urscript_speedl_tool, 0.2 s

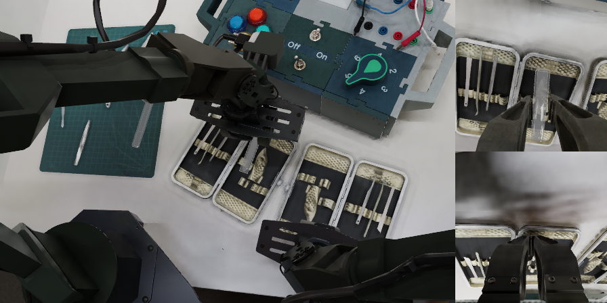R 4 696 78, 0 96 29, -96 -8 26, 0. L -79 649 223, 0 100 -2, 95 -1 -32, 14. Camera 712, -18 94 29, 98 18 0

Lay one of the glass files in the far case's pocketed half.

speedl(in_tool([-0.002, 0.003, 0.001, 0.00, 0.00, 0.00]), a=5) # right
rq_move(255) # right
speedl(in_tool([-0.034, 0.142, 0.000, 0.02, -0.01, 0.07]), a=5) # left
rq_move(223) # left
